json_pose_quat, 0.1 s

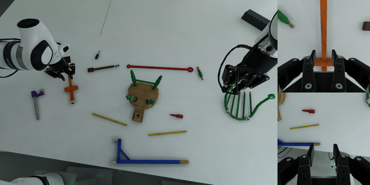R 429 -280 292, -24 13 -96, 2 -99 -14, 39. L 522 447 58, -1 1 -100, 39 -92 -2, 40. Camera 140 8 756, 45 5 -89, 14 -99 1
{"right": {"position": [0.429, -0.280, 0.292], "rotation": [0.070, -0.990, -0.018, 0.122], "gripper": 0.039}, "left": {"position": [0.522, 0.447, 0.058], "rotation": [0.008, -0.980, -0.199, 0.004], "gripper": 0.040}}

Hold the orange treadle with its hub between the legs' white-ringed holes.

{"right": {"position": [0.416, -0.326, 0.299], "rotation": [0.035, -0.997, -0.026, 0.063], "gripper": 0.040}, "left": {"position": [0.525, 0.449, 0.056], "rotation": [0.001, -0.980, -0.199, -0.003]}}
